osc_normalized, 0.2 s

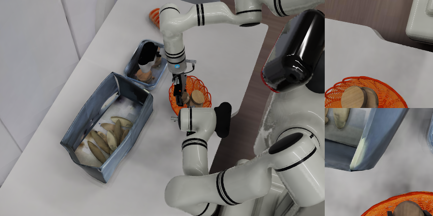R 335 -121 51, -18 9 -98, 17 -98 -12, 48. L 272 -49 39, 13 -45 -88, -25 85 -47, 6. Camera 98 595 1227, 20 -47 -86, -92 -39 0

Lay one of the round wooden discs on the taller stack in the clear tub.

[0.063, -0.063, 0.197, 0.009, -0.020, 0.011, -0.34, 0.000, 0.000, 0.000, 0.000, 0.000, 0.000, 1.00]
